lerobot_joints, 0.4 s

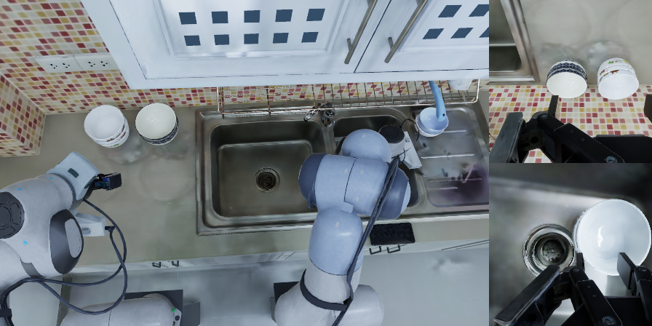R joints 3 37 -34 -127 16 162 -137, 440 -604 -16, -6 -26 -96, -99 -11 9, 41. L joints 3 -62 8 -159 1 126 9, 353 300 395, 47 -4 -88, 2 100 -3, 88. Camera 58 -53 1210, 35 -2 -93, -6 -100 0
{"right_j1.pos": 2.7, "right_j2.pos": 37.2, "right_j3.pos": -34.0, "right_j4.pos": -127.3, "right_j5.pos": 15.9, "right_j6.pos": 162.2, "right_j7.pos": -137.4, "right_grip.pos": 46, "left_j1.pos": 3.3, "left_j2.pos": -61.6, "left_j3.pos": 7.5, "left_j4.pos": -158.7, "left_j5.pos": 0.7, "left_j6.pos": 125.9, "left_j7.pos": 8.9, "left_grip.pos": 100}

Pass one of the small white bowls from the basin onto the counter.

{"right_j1.pos": 0.1, "right_j2.pos": 41.9, "right_j3.pos": -31.9, "right_j4.pos": -122.9, "right_j5.pos": 15.7, "right_j6.pos": 163.1, "right_j7.pos": -139.9, "right_grip.pos": 46, "left_j1.pos": 3.3, "left_j2.pos": -61.6, "left_j3.pos": 7.5, "left_j4.pos": -158.7, "left_j5.pos": 0.7, "left_j6.pos": 125.9, "left_j7.pos": 8.9, "left_grip.pos": 100}
